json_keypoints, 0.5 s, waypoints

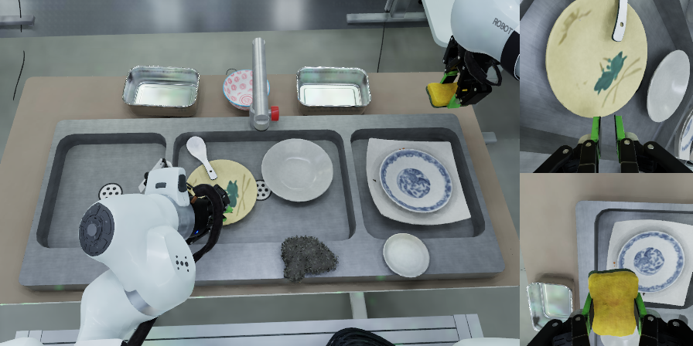R 515 -406 233, 0 0 -100, -100 -7 0, 44. L 336 55 79, 41 -44 -80, 55 -58 60, 15. Camera -4 4 878, 48 -3 -88, -4 -100 2
{"right": {"points": [515.5, -406.0, 353.4, 547.5, -403.5, 233.4, 483.3, -408.3, 233.4]}, "left": {"points": [287.5, 108.1, 175.3, 346.2, 45.1, 89.9, 326.7, 65.4, 68.8]}}

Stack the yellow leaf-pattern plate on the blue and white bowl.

{"right": {"points": [515.4, -405.9, 353.3, 527.8, -404.9, 233.3, 503.1, -406.8, 233.3]}, "left": {"points": [293.6, 163.0, 161.6, 350.7, 114.1, 66.5, 326.8, 134.0, 48.6]}}
